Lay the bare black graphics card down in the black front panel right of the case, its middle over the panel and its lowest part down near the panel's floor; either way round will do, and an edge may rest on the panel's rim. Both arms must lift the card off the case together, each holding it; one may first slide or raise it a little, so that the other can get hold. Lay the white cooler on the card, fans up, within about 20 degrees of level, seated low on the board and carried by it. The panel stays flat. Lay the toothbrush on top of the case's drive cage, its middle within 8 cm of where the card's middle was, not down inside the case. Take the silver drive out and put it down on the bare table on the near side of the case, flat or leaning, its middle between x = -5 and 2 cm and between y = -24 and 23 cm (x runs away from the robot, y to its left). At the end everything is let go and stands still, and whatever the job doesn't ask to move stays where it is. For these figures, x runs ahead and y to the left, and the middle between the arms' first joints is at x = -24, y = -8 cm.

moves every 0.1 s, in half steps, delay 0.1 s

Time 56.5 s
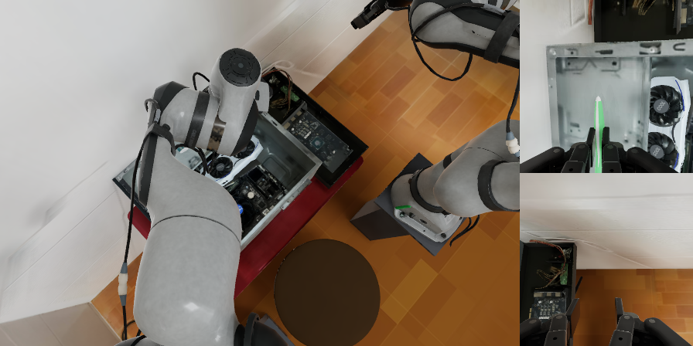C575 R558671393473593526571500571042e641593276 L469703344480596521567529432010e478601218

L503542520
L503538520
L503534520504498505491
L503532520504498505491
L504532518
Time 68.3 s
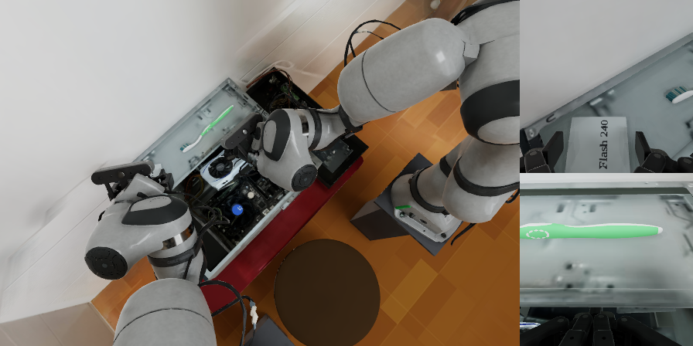C575 R472731341447566554571500570000e578598313 L423707305488577563598500519079e483590195

R481548511 L495512515
R493536501 L495512515
R501526494 L495512515
R507520490 L494514517
R515526483496496494500 L494510517
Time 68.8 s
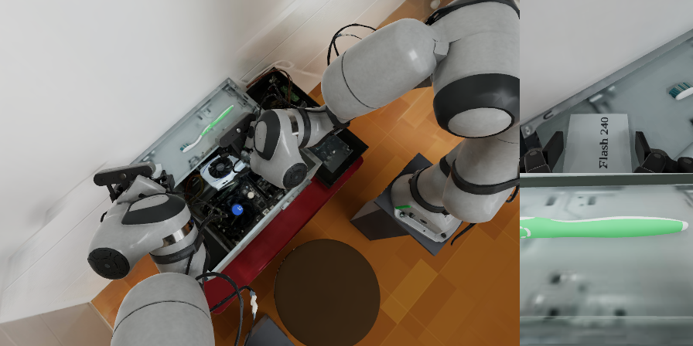C575 R468736344446564554572501570000e572602317 L423710305488577563598500519079e482590196

R522532475494496490500 L494506517
R522532475494496490500 L496500516
R522532475494498490500 L496498516
R522530480494498490500 L497498514
R527530473486498484500 L497500510
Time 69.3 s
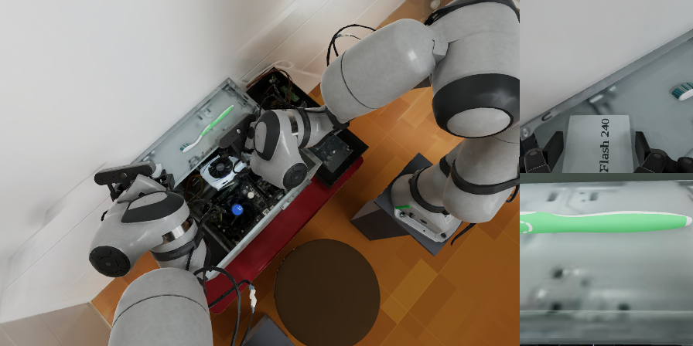C575 R468737343446565554571501570000e572602317 L422711306488577563598500519079e482591198

R531530471481498477500 L498500508
R530528473481498477500 L498500508
R527522478481496475500 L498500508
R529520479480496474500 L498500508
R530520477478496473500 L498500508
